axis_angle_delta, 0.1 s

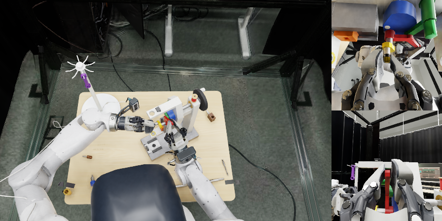R 406 -89 379, 58 31 75, 45 -89 1, 8. L 432 -18 286, -7 -100 0, 7 0 100, 11. Camera 17 -44 1255, 44 -3 -90, -1 -100 2

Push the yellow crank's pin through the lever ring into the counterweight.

right position: 0.0 0.0 0.0; rotation: 0.27 -0.86 0.44 0.1; gripper: 0.0
left position: 0.3 -0.5 0.0; rotation: 0.85 -0.51 0.14 0.1; gripper: 0.0
